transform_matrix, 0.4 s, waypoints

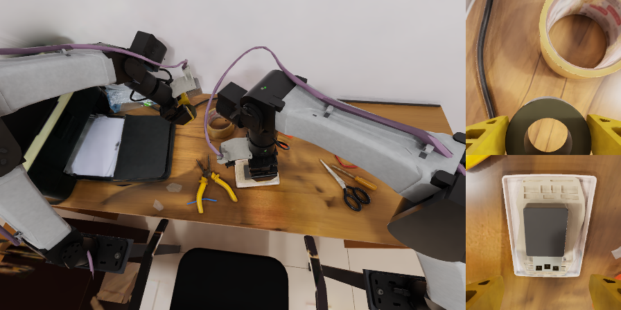R 261 -27 80, -1 -2 -100, 98 21 -1, 62. L 418 202 77, 18 -45 -87, -91 -40 2, 57. Camera 54 -3 552, 42 9 -90, 11 -99 -5
right matrix: -0.215 0.977 -0.009 0.261 0.976 0.215 -0.023 -0.027 -0.020 -0.014 -1.000 0.080; gripper: 0.062
left matrix: 0.360 -0.914 0.185 0.418 -0.795 -0.405 -0.451 0.202 0.487 0.016 -0.873 0.077; gripper: 0.057

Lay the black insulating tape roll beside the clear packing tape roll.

right matrix: -0.199 0.980 -0.003 0.260 0.980 0.199 -0.014 -0.019 -0.013 -0.005 -1.000 0.062
left matrix: 0.356 -0.914 0.194 0.417 -0.795 -0.405 -0.452 0.204 0.492 0.007 -0.871 0.059; gripper: 0.040
